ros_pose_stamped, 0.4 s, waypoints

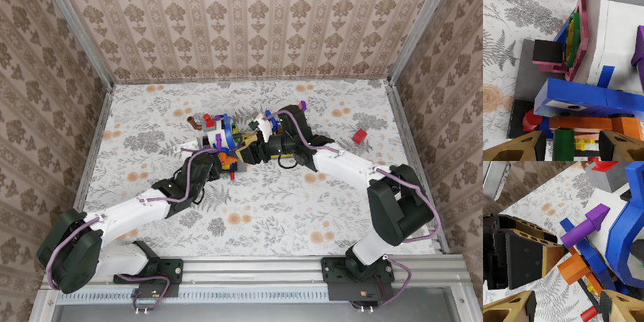R 311 20 185, 18 89 -43, 85 -36 -39, 41. L 305 128 127, 81 -17 -56, 8 -92 39, 35. Camera -158 1 948, 49 3 -87, 0 -100 -3
right_pose: {position: {x: 0.3108, y: 0.0196, z: 0.1852}, orientation: {x: -0.757, y: -0.375, z: -0.329, w: 0.422}}
right_gripper: {position: 0.0412}
left_pose: {position: {x: 0.3050, y: 0.1281, z: 0.1269}, orientation: {x: 0.875, y: 0.123, z: 0.440, w: 0.159}}
left_gripper: {position: 0.0347}

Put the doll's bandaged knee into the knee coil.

right_pose: {position: {x: 0.3108, y: 0.0196, z: 0.1851}, orientation: {x: -0.757, y: -0.376, z: -0.329, w: 0.422}}
right_gripper: {position: 0.0419}
left_pose: {position: {x: 0.2703, y: 0.1355, z: 0.1425}, orientation: {x: 0.881, y: 0.117, z: 0.432, w: 0.154}}
left_gripper: {position: 0.0352}
